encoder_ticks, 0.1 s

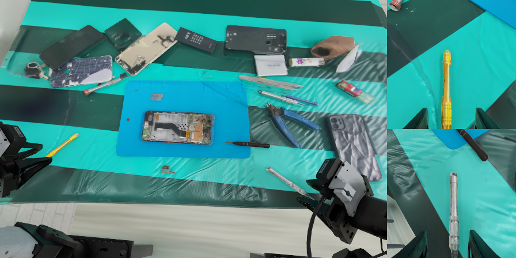R joints -43 71 20 -52 -47 -106, 151 -202 35, 38 64 -67, 85 -53 -2, 37. L joints 64 98 42 -54 46 114, 188 340 35, 54 -52 -66, -68 -74 3, 38. Camera 50 -10 566, 38 6 -92, 8 -100 -3
1562,2854,2277,1455,1516,846,37,2776,3158,2531,1434,2567,3346,38

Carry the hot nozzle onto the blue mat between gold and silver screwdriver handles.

1566,2884,2253,1532,1514,859,37,2769,3182,2521,1488,2565,3335,37
